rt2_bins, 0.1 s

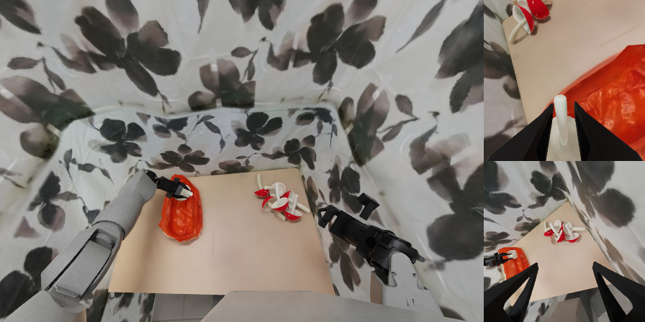R 318 -224 392, 57 8 -82, -39 -85 -36, 89. L 522 337 96, -8 -68 -73, -89 37 -25, 34. Base. Head 0 58. Camera 162 59 978, 54 0 -84, 0 -100 0

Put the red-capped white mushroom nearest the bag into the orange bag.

0 128 128 128 128 128 128 3 128 128 128 128 128 128 146 128 128 128 128 128
